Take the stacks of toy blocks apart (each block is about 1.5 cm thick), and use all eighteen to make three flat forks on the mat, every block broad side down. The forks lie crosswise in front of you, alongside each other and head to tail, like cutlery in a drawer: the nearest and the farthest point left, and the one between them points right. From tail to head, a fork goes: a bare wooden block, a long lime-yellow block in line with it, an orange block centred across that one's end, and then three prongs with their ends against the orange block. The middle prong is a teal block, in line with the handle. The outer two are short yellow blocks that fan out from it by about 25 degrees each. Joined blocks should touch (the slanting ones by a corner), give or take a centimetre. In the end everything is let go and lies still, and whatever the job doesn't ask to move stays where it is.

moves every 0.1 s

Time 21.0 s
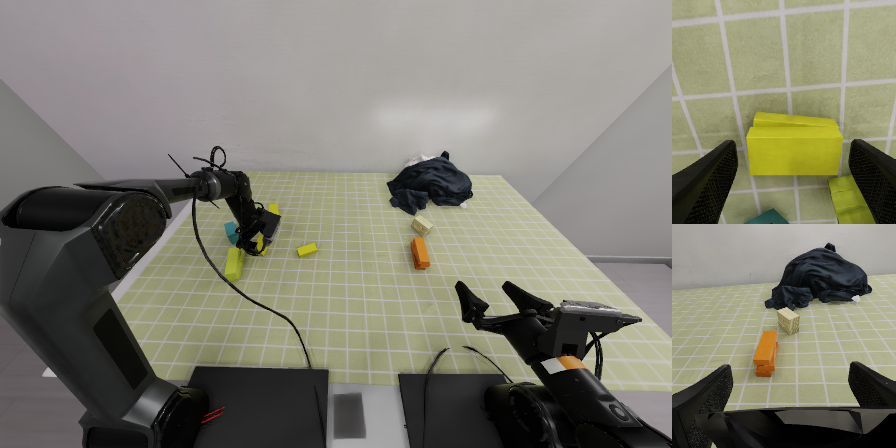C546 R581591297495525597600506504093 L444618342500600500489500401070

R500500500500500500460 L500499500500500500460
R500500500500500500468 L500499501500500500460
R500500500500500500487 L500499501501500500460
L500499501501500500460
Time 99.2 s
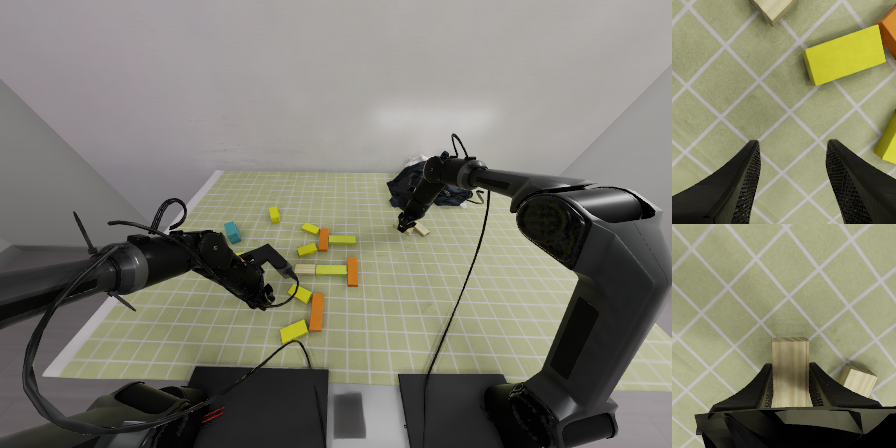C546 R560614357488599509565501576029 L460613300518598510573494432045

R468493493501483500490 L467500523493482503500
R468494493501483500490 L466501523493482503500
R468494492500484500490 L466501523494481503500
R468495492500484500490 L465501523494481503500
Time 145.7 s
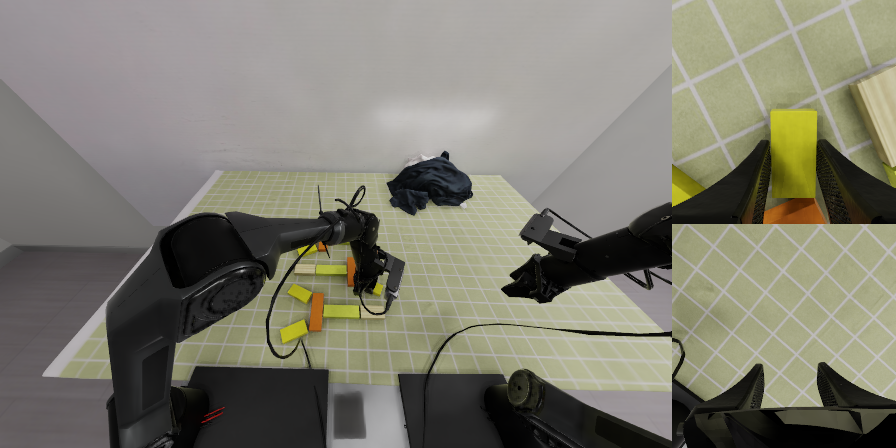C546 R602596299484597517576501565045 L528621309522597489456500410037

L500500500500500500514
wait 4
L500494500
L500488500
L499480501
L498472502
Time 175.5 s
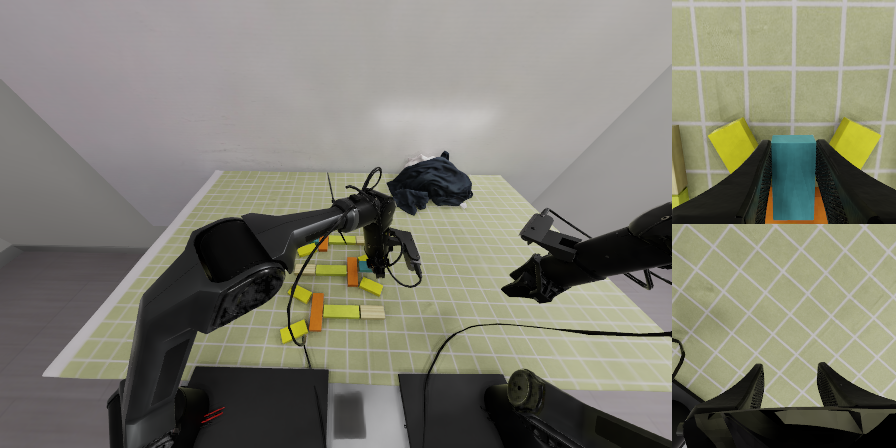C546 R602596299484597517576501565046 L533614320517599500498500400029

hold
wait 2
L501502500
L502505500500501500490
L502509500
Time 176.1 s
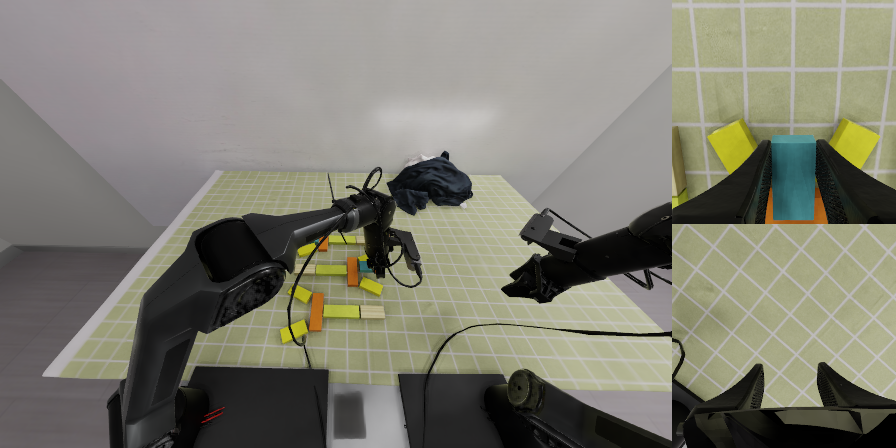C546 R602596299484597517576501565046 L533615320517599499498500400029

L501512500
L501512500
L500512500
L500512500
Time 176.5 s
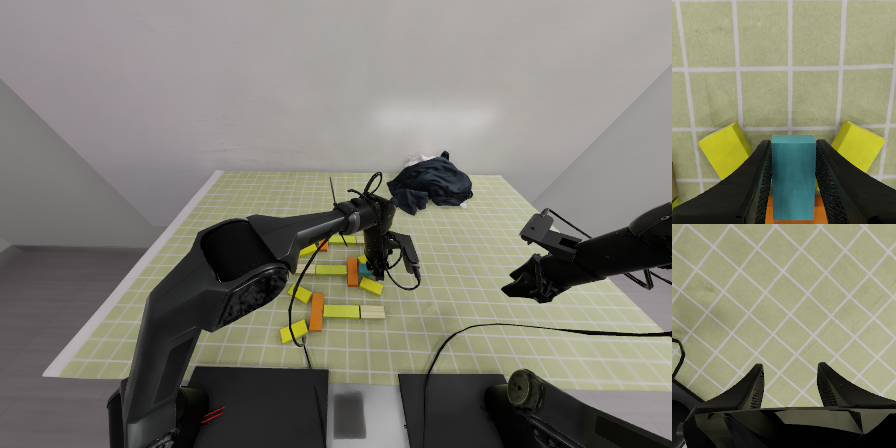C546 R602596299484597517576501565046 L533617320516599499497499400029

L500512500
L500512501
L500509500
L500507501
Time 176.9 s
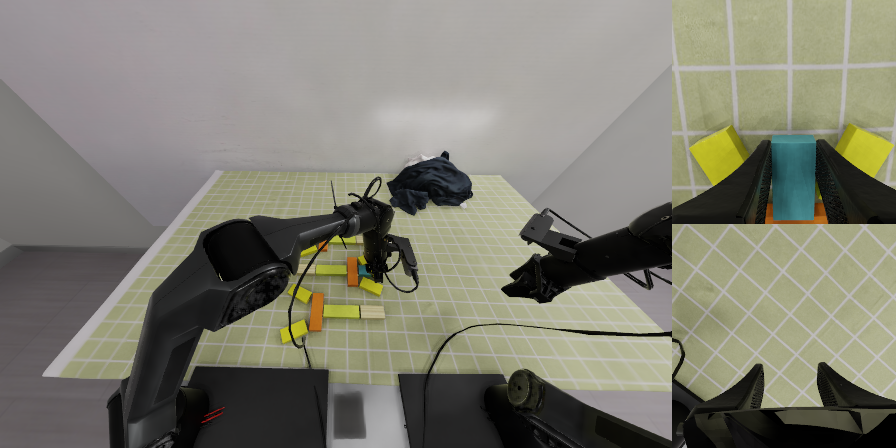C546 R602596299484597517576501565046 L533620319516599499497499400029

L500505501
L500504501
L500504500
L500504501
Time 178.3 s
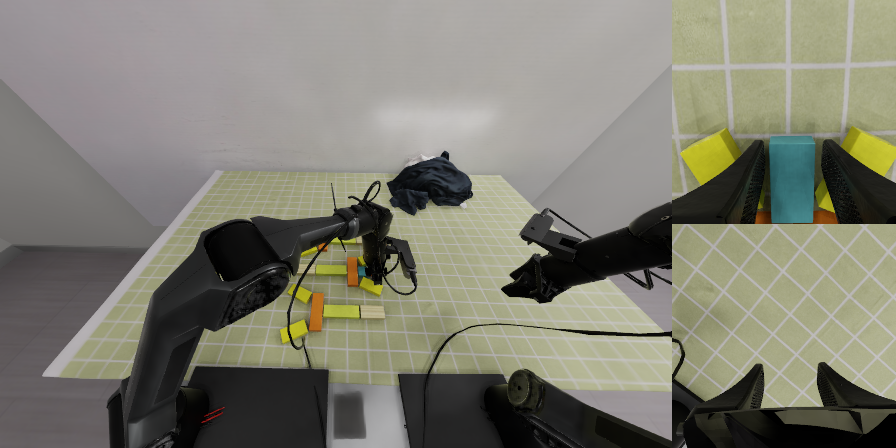C546 R602596299484597517576501565046 L533622319517599499497499400039

L500497501
L500497501
L500492501
L500487501
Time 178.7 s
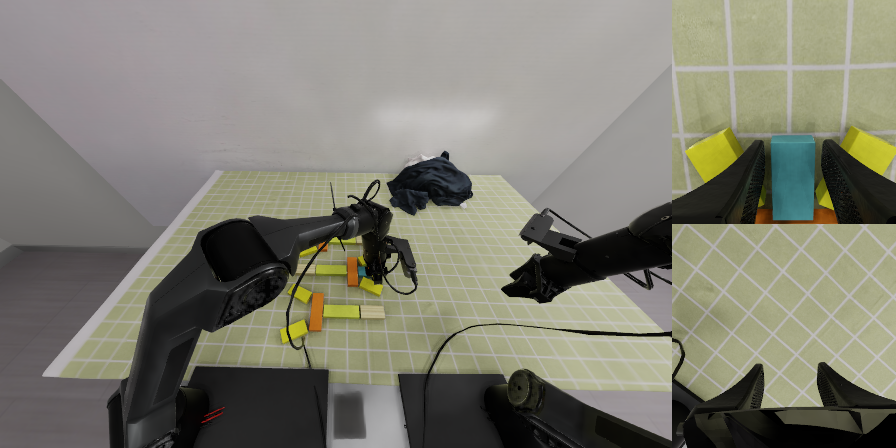C546 R602596299484597517576501565046 L533621319518598500497500400039

L496482501
L493479502
L481483505499496502500
L469489509498491502500
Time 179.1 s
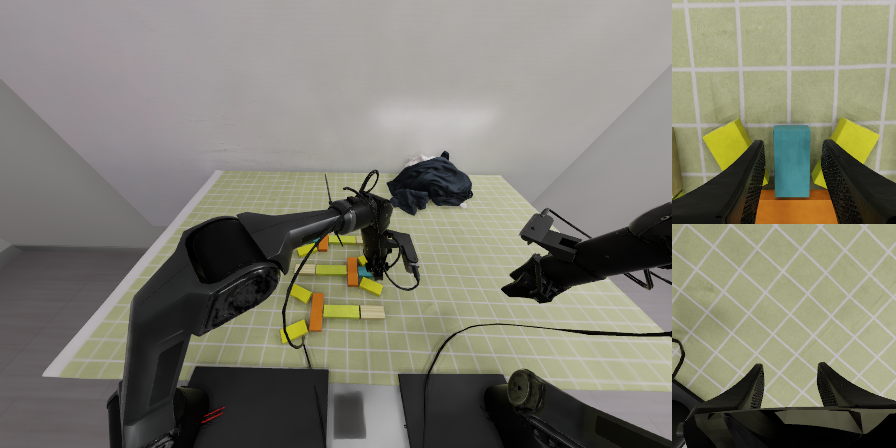C546 R602596299484597517576501565046 L531615320519598500498501400039

L458495513496485503500
L453499513495481503500
L453500513495479503500
L455500512496479503500
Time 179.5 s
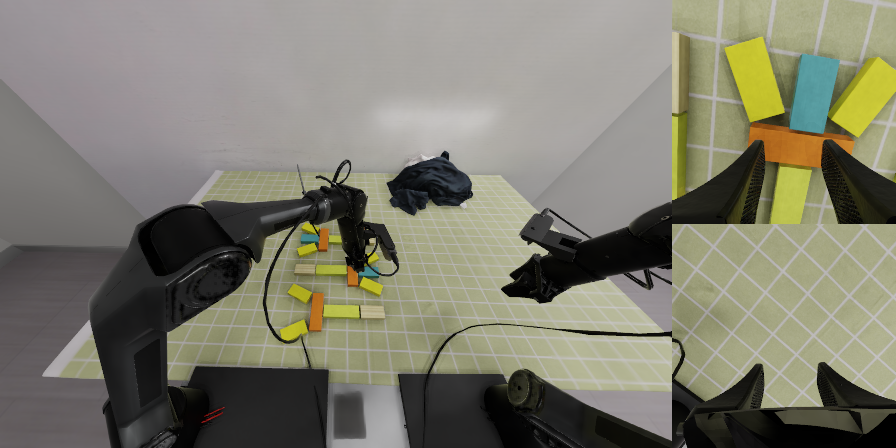C546 R602596299484597517576501565046 L517613323515599499517496401039

L457499513497479502500
L457499513497478501500
L456500514497478501500
L455500514497478502500
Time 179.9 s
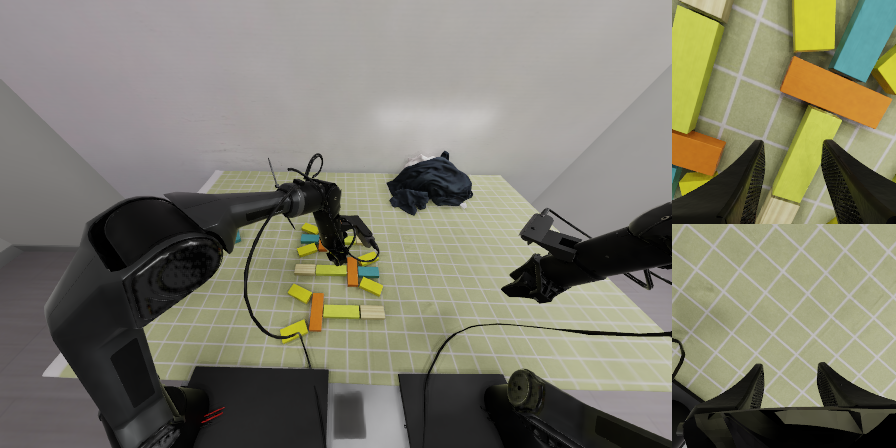C546 R602596299484597517576501565046 L503613327514599499539494408039

L456500513497478502500
L456500513497479502500
L456500513497479502500
L455500513498479502500
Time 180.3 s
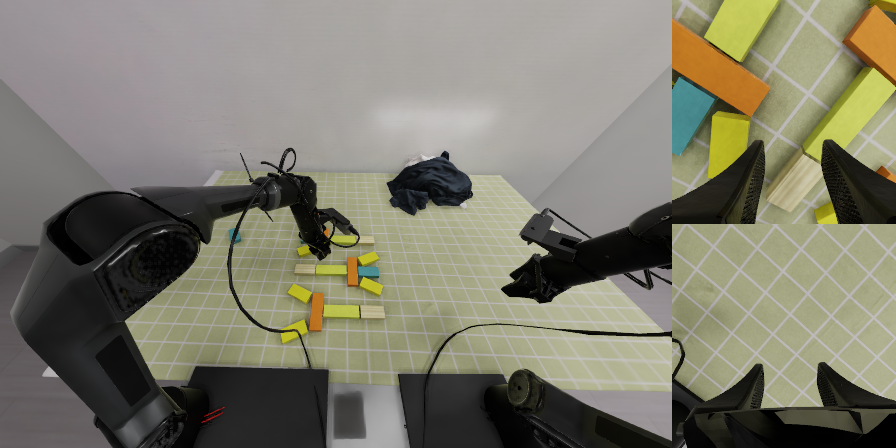C546 R602596299484597517576501565046 L490612330512599499559492420039

L454501512498478502500
L454501512498478502500
L453501513498479503500
L453501513498479503500
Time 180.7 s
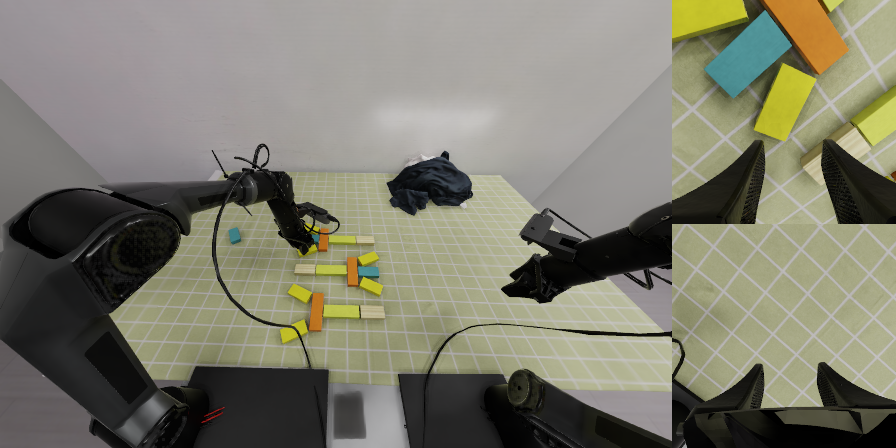C546 R602596299484597517576501565046 L476612334511599500577491437039

L453501512498479503500
L453502511497479503500
L452502510497479503500
L452502509497479503500
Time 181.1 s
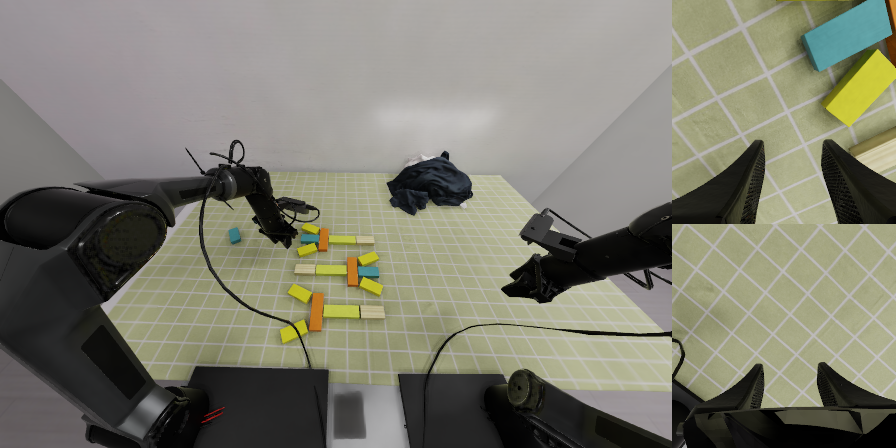C546 R602596299484597517576501565046 L463612339510600501590492456039

L452503510497479503500
L453503510497479503500
L453504510497479503500
L453504510497479503500
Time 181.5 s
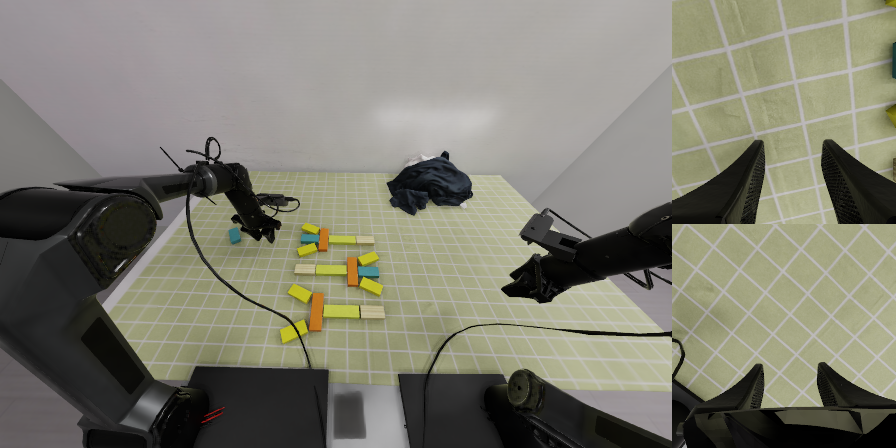C546 R602596299484597517576501565046 L449612343508600503597493479039

L452504509496479503500
L452504509496479503500
L455505508497479503500
L460505506497481503500
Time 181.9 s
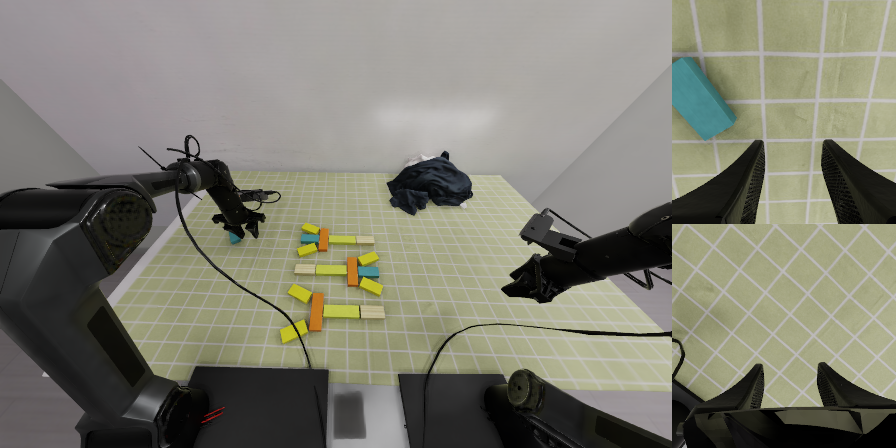C546 R602596299484597517576501565046 L435613347505600503600495501039

L472504503497486502500
L476504502497486502500
L478504502497485502500
L481504501497487502500
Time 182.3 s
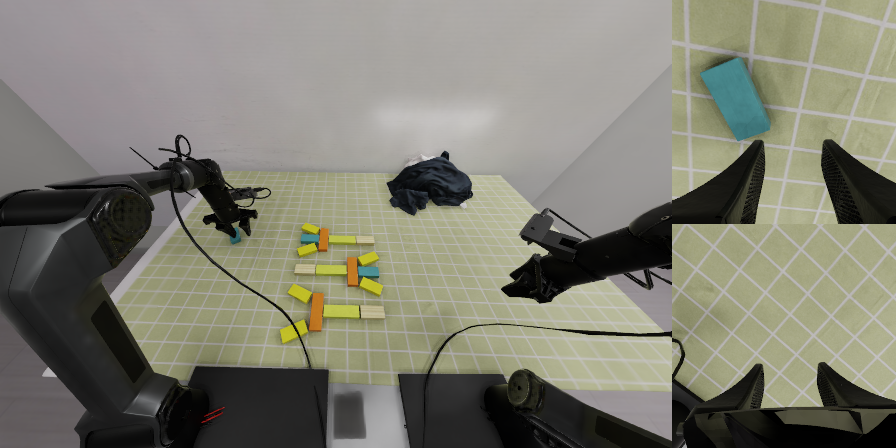C546 R602596299484597517576501565046 L429613349504600503598496517039

L482504500497485502500
L483503500497484502500
L485503500498486501500
L486503499498486501500
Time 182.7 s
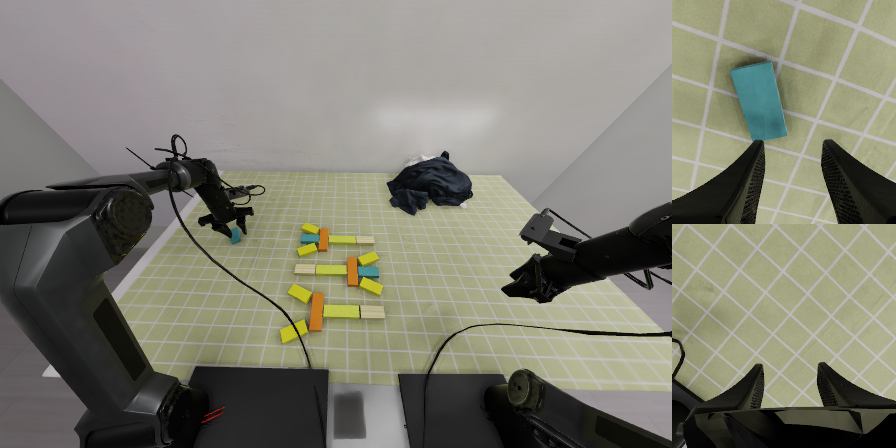C546 R602596299484597517576501565046 L426614349503600503595497532039

L486504500498485502500
L488504500498488502500
L487504500498489502500
L486504500498490502500
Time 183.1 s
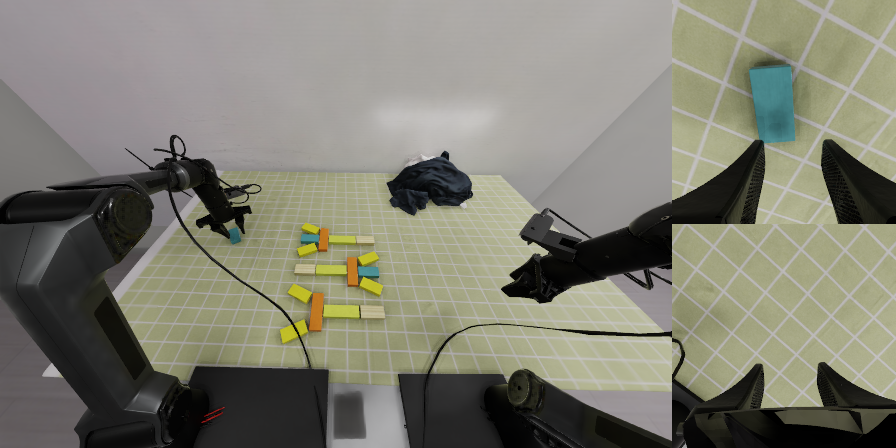C546 R602596299484597517576501565046 L424614350501600503590498543039

L488503500498492502500
L490503499498495501500
L492503498498498501500
L493503498
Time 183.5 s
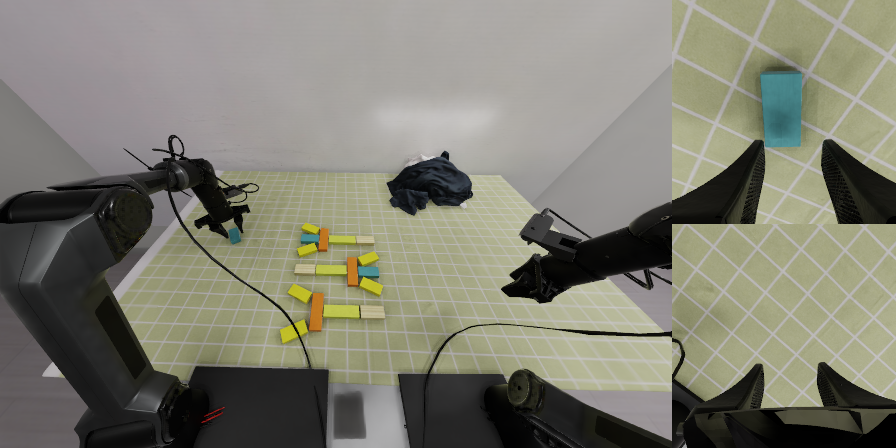C546 R602596299484597517576501565046 L423614350501600503588498547039

L494503498
L494503498
L494502498
L496501498
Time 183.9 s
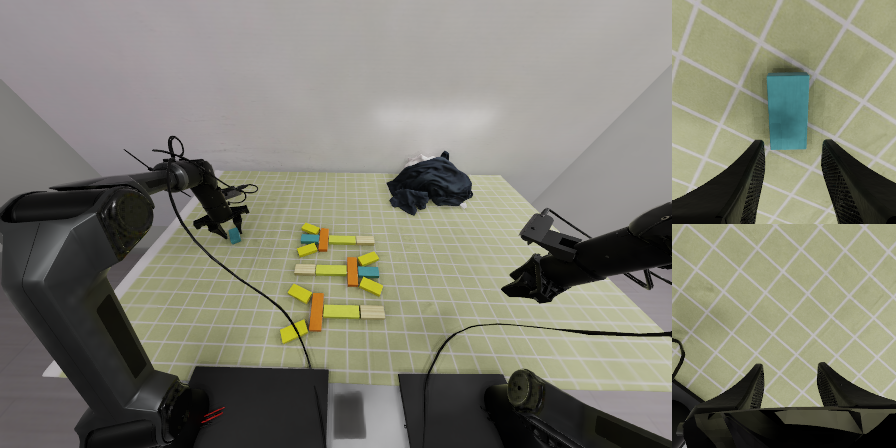C546 R602596299484597517576501565046 L421615350500600501588499548039

L498500499
hold
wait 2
L500503501500500500509
L501505502500500500509
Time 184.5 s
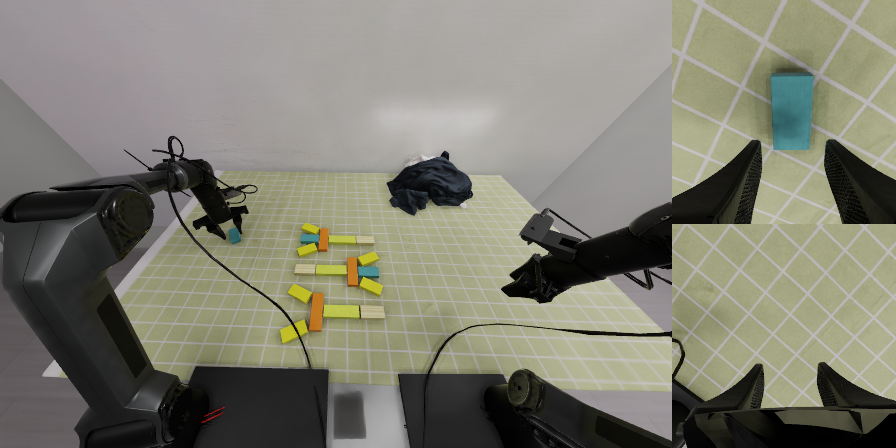C546 R602596299484597517576501565046 L421615350500600501588500548045

L501509502
L501510502
L501510501
L501509501
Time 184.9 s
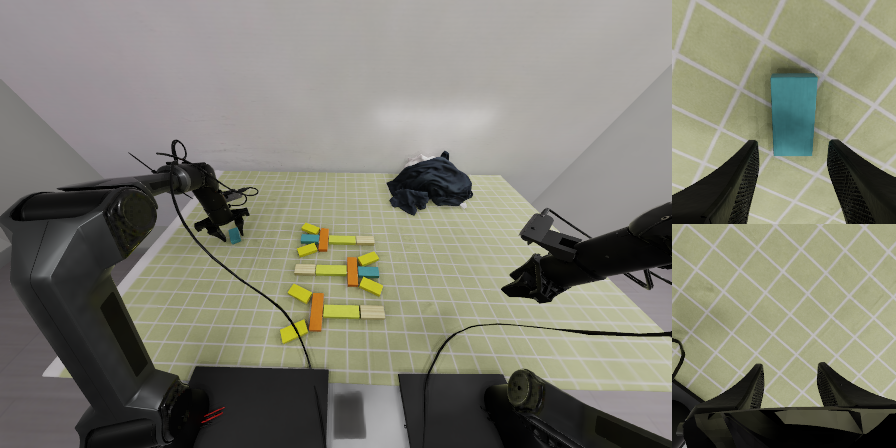C546 R602596299484597517576501565046 L421617350500600500588500548047

L501510501
L501511501
L502511501
L502508501
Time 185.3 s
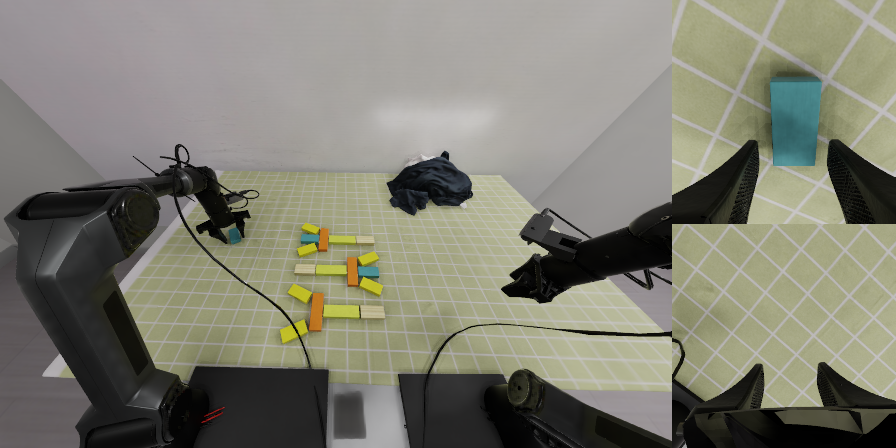C546 R602596299484597517576501565046 L421620350500600500588500548047

L502505501
L502503501
L502503500
L502503500
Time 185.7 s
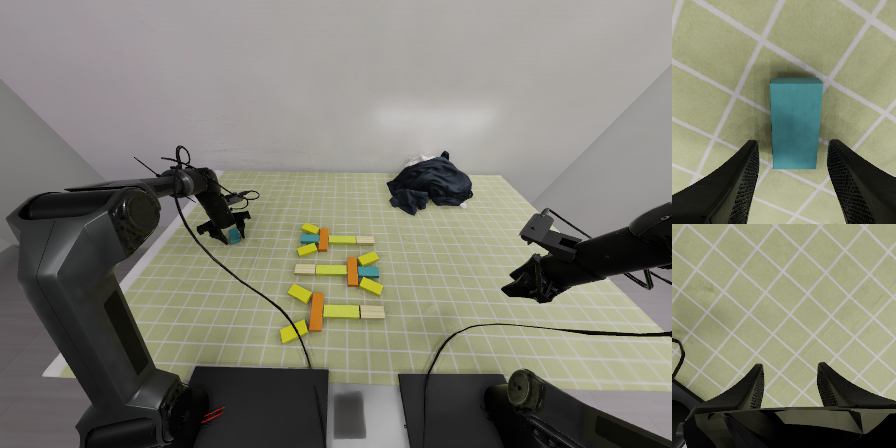C546 R602596299484597517576501565046 L421621350500600500588500548047

L502502500
hold
hold
hold
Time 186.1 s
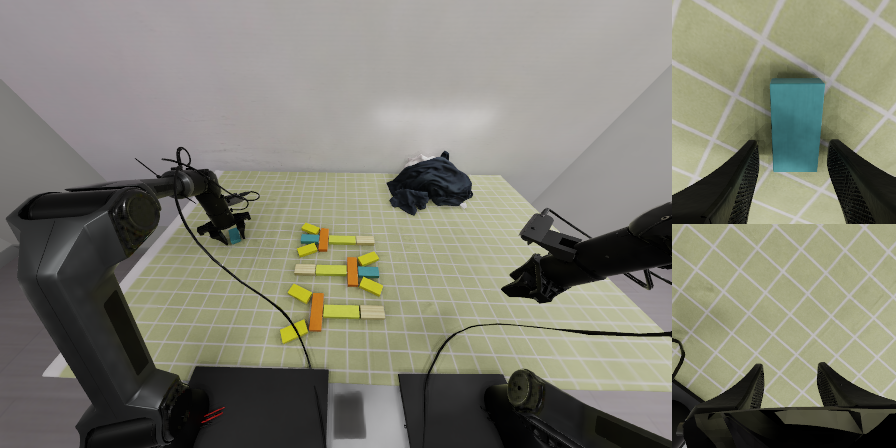C546 R602596299484597517576501565046 L421621350500600500588500548047

hold
L501499500500500500460
L501499501500500500460
L500499501500500500468
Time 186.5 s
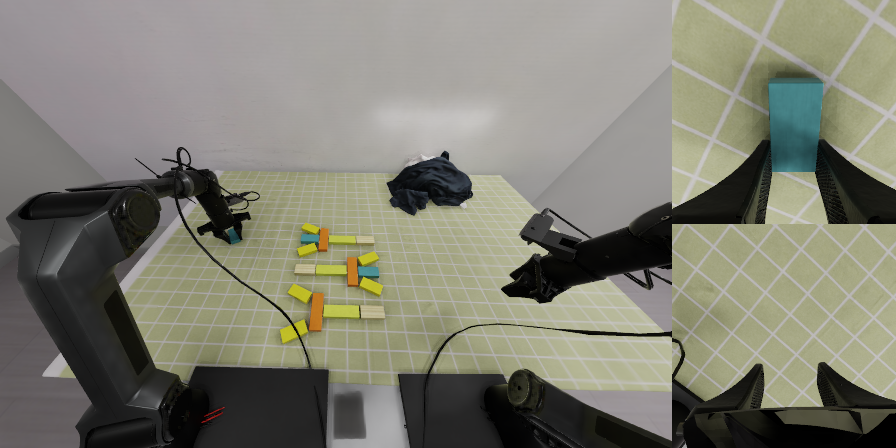C546 R602596299484597517576501565046 L421621350500600500588500548029

L500499501500500500472
L500499500500500500472
L500499500500500500472
L500493501
L500487500
L505484496501505500490
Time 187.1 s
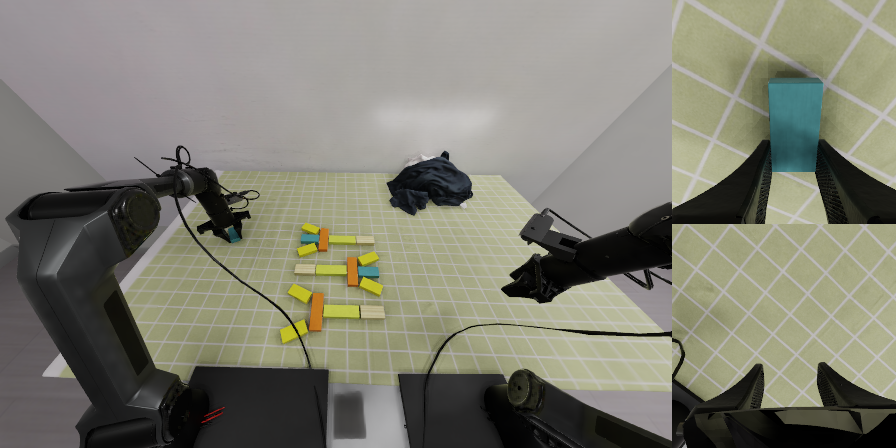C546 R602596299484597517576501565046 L421620350500600501588500548029

L509482490500510500490
L517485482500517500490
L522490475499522501490
L525494471499524501490
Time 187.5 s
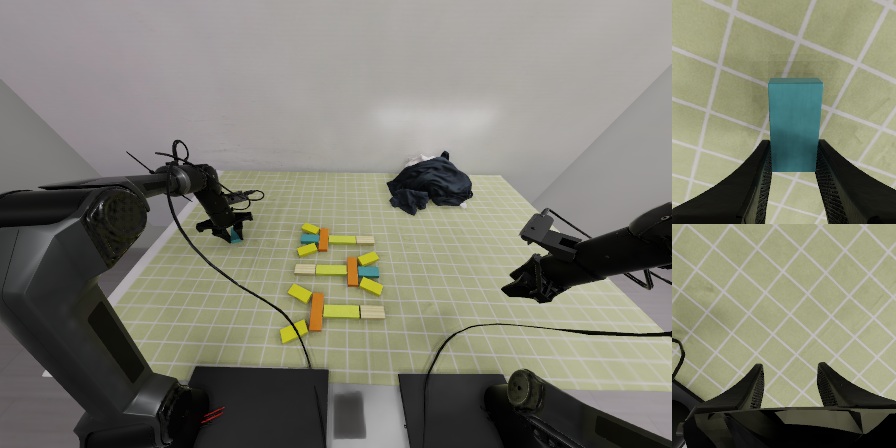C546 R602596299484597517576501565046 L426615344500600500595500532029

L526496472499525501490
L525496474500525500490
L525497475501525500490
L524497475501525500490
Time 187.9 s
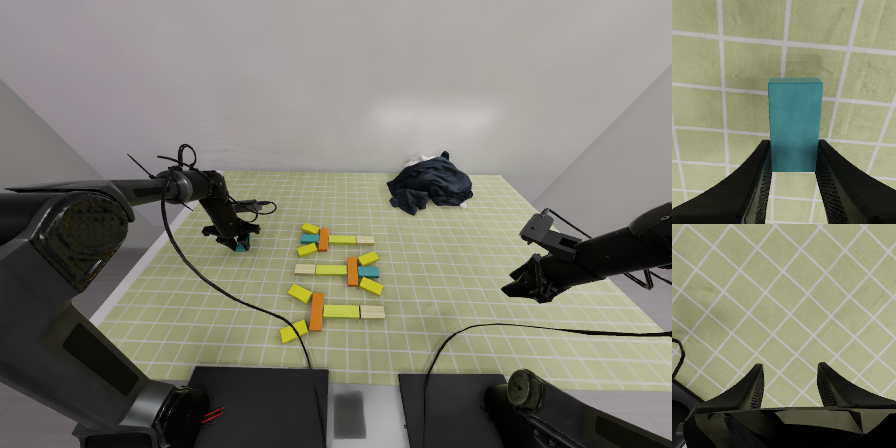C546 R602596299484597517576501565046 L435614334500600499600500503029

L525498475501524500490
L526499475501524500490
L526499475501524500490
L526499475501524500490
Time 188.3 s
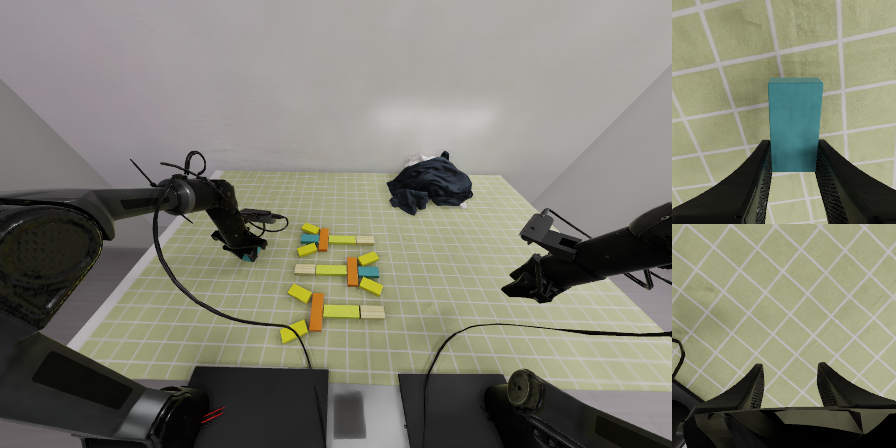C546 R602596299484597517576501565046 L443613325499600499597501476029

L526499474501524500490
L526500474500524499490
L526500474500524499490
L526501474500524499490
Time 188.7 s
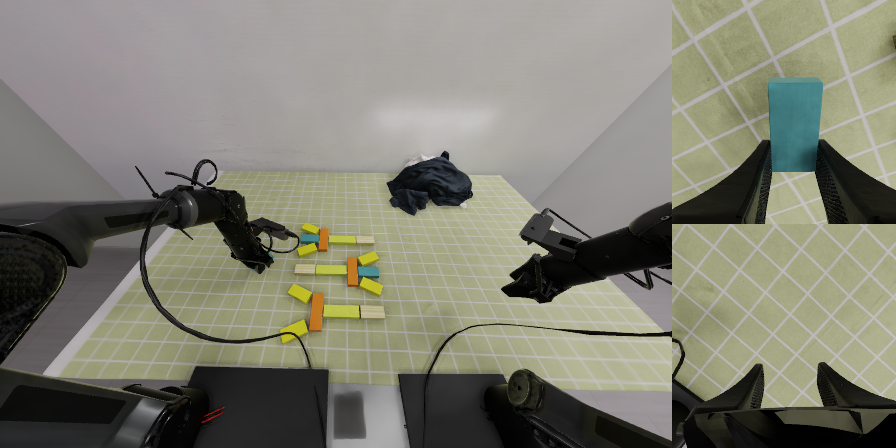C546 R602596299484597517576501565046 L451613317499600499586500450029

L527501474501524499490
L527501473501524499490
L527501473500524499490
L526502473500524499490
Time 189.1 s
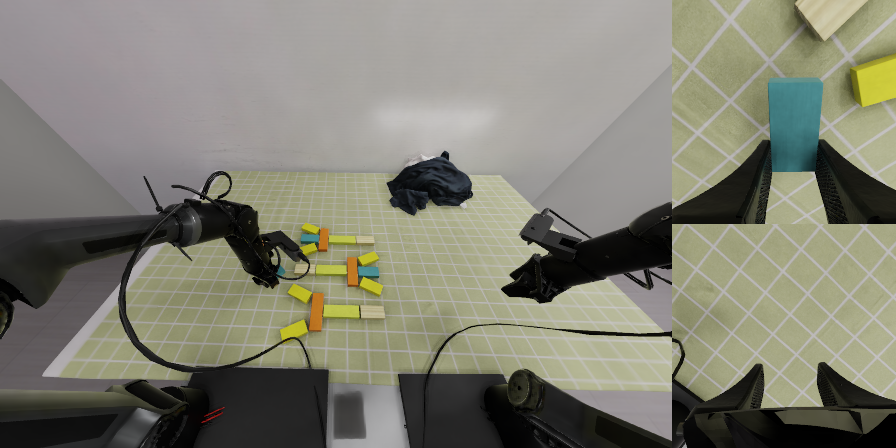C546 R602596299484597517576501565046 L460613308499600499569500427029

L526502473500524499490
L526503474500523499490
L524502476500522499490
L516502483500515499490
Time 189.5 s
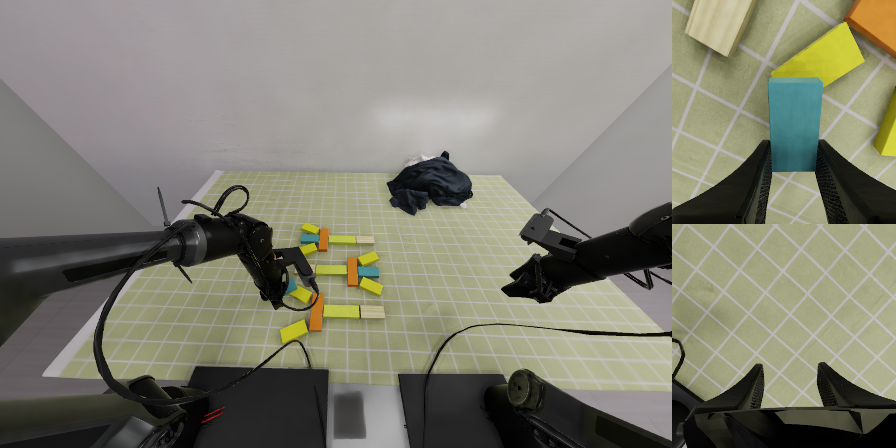C546 R602596299484597517576501565046 L467614300499600499548500412029

L513502486500516499490
L513502487500517499490
L511502489500514499490
L509502490500516500490
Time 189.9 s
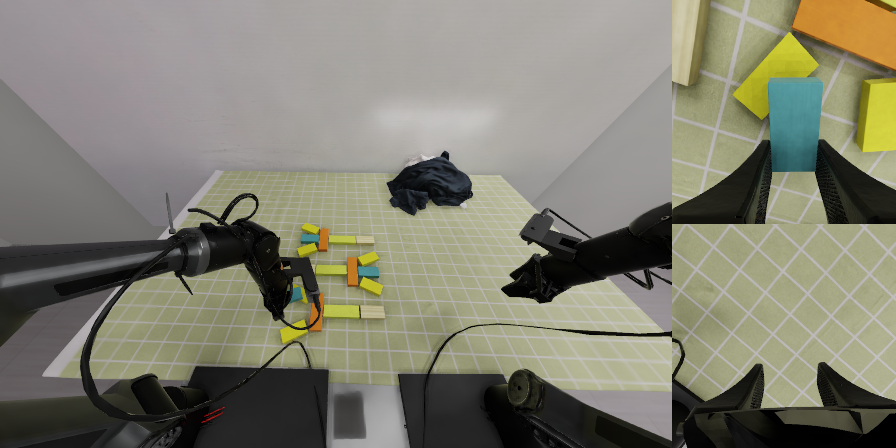C546 R602596299484597517576501565046 L471614296499600500531500405029

L508502491500517500490
L506501492500515499490
L505501493500515499490
L505502493500516500490
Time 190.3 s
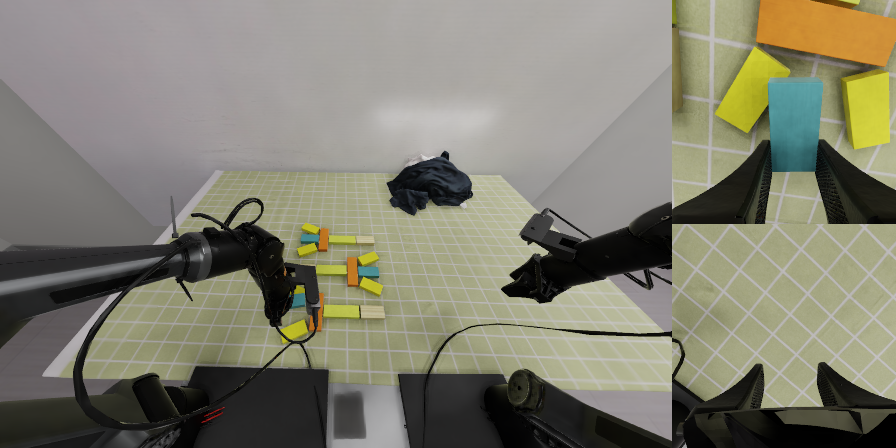C546 R602596299484597517576501565046 L473614294499600500514500401029

L504502494500513500490
L504502494500511500490
L504502494500511500490
L503502495500508500490
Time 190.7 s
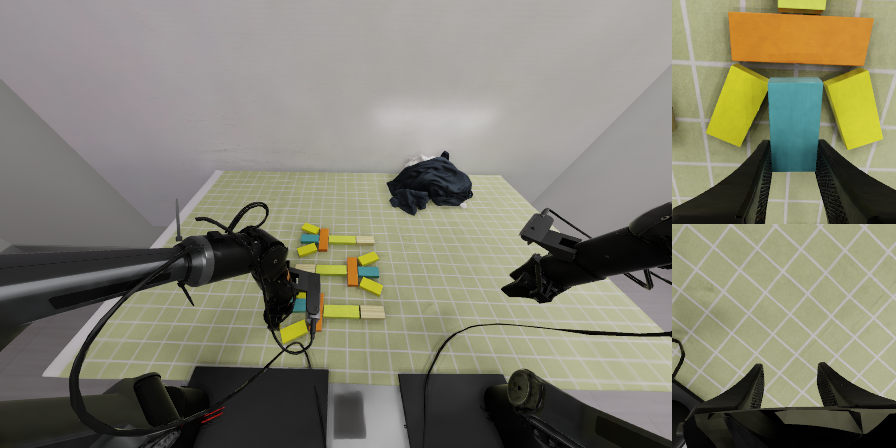C546 R602596299484597517576501565046 L475615293499600499501499400029

L501502497500505500490
L500501498
hold
hold
hold
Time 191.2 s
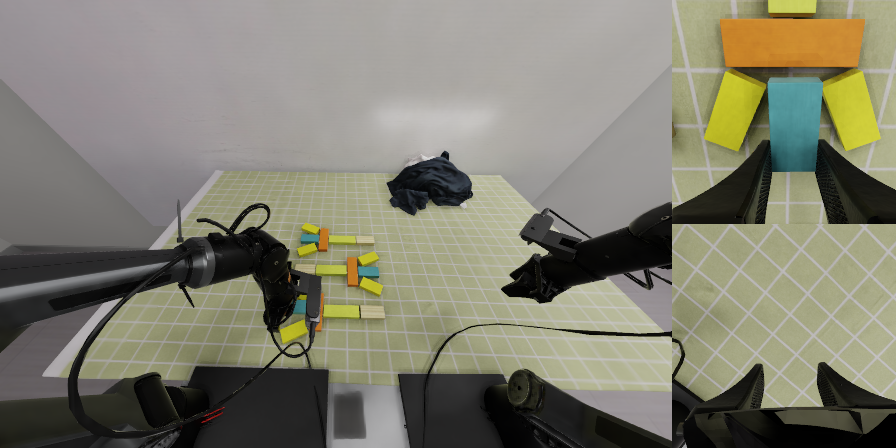C546 R602596299484597517576501565046 L475615292499600499499499400029

hold
hold
hold
hold
L500503500
